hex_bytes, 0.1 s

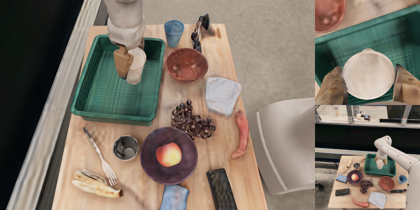R -78 483 399, -1 100 0, -41 -1 -91, 93. Camera 623, 0 89 46, 100 0 0

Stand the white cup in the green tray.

8058028658008008005F1
